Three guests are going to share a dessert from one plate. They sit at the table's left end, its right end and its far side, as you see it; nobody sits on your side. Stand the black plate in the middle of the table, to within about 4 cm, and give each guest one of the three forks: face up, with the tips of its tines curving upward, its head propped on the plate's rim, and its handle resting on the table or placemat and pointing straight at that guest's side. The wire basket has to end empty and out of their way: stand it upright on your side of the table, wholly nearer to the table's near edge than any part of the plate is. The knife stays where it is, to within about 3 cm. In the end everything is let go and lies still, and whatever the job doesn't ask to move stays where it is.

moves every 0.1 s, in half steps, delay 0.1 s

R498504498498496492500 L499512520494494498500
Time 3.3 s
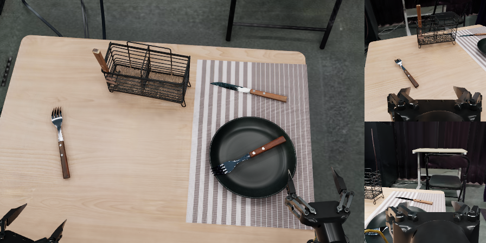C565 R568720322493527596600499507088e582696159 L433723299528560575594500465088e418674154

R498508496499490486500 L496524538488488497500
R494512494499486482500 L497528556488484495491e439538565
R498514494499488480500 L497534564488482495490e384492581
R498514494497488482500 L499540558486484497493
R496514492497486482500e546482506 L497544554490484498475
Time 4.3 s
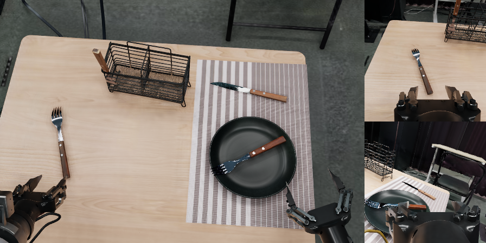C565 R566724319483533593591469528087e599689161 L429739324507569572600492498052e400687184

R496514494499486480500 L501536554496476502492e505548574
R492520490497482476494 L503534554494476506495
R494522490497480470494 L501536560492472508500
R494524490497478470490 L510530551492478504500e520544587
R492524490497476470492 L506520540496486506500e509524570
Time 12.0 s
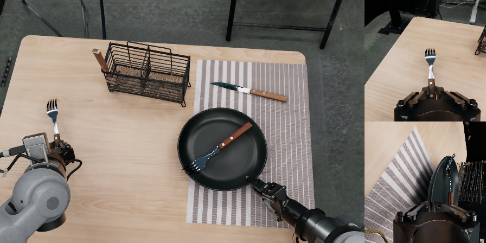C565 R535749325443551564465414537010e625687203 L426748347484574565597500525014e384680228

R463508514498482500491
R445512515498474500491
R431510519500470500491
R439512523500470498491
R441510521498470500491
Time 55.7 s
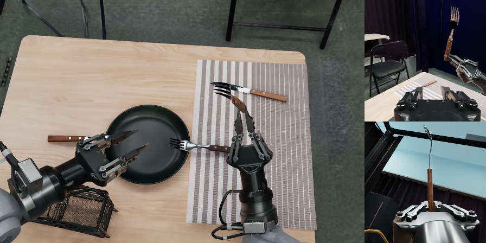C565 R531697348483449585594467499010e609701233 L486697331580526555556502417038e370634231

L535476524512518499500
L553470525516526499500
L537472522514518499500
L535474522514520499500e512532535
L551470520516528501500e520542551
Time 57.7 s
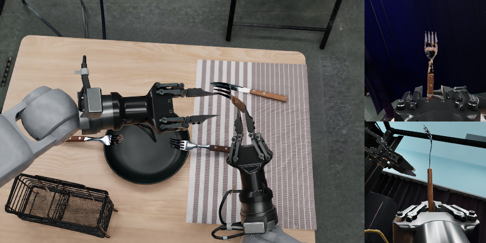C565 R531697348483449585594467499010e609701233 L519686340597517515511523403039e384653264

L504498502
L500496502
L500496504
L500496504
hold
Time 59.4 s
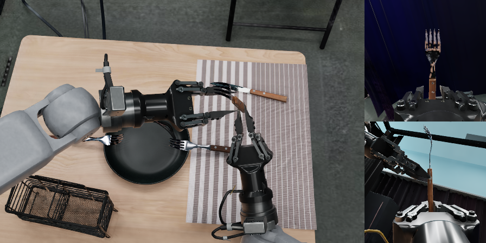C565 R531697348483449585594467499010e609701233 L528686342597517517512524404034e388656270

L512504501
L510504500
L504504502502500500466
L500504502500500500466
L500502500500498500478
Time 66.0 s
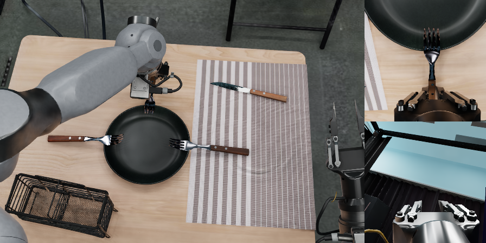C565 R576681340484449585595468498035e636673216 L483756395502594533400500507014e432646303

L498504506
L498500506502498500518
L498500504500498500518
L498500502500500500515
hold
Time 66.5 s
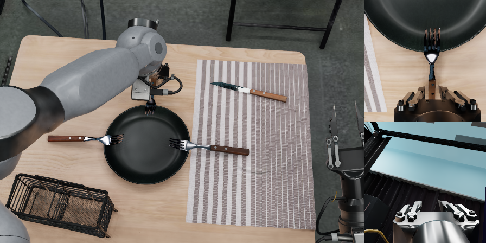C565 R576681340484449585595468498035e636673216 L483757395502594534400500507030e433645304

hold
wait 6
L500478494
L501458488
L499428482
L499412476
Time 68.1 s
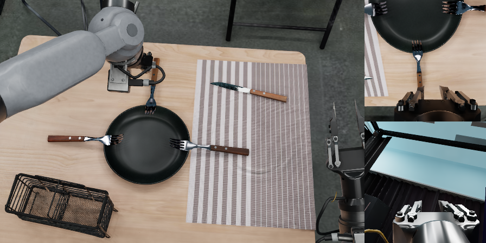C565 R576681340484449585595468498035e636673216 L472729386502594534400500507031e415628298

L477460487
L490482490
L498492496
hold
hold
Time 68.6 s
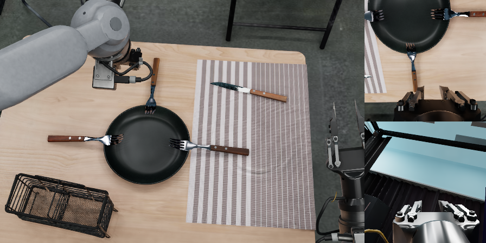C565 R576681340484449585595468498035e636673216 L469724384502594534400500507031e410624294

hold
hold
hold
hold
hold
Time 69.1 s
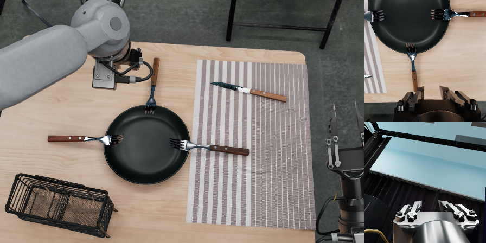C565 R576681340484449585595468498035e636673216 L469724384502594534400500507031e410624294

hold
hold
hold
hold
hold
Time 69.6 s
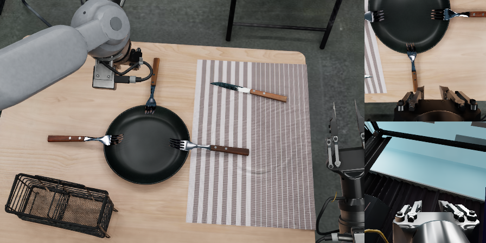C565 R576681340484449585595468498035e636673216 L469724384502594534400500507031e410624295

hold
hold
hold
hold
hold
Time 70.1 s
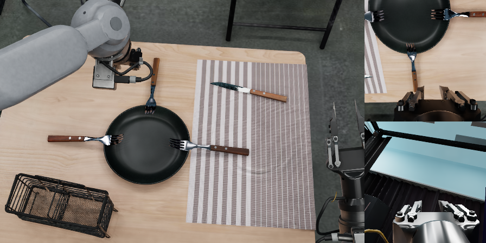C565 R576681340484449585595468498035e636673216 L469724384502594534400500507031e410624295

done
